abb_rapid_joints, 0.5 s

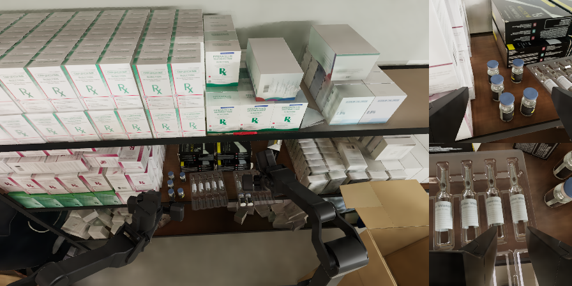R joints 12 100 66 -29 11 13, 406 -262 73, 47 -10 -88, -9 -99 7, 23. L joints -38 83 30 28 -24 -10, 351 127 126, 91 -19 -38, -21 -98 -1, 69. Camera -44 -36 853, 66 -4 -75, -6 -100 0
T_ROB_R: MoveAbsJ [11.5,100.2,65.7,-29.2,10.8,13.0], vmax, fine, tool0;
T_ROB_R: g_MoveTo 23.2;
T_ROB_L: MoveAbsJ [-37.7,82.9,30.5,28.2,-24.0,-9.6], vmax, fine, tool0;
T_ROB_L: g_MoveTo 68.9;

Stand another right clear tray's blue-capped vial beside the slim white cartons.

T_ROB_R: MoveAbsJ [13.4,110.1,83.5,-52.2,6.2,14.3], vmax, fine, tool0;
T_ROB_R: g_MoveTo 23.3;
T_ROB_L: g_MoveTo 68.4;
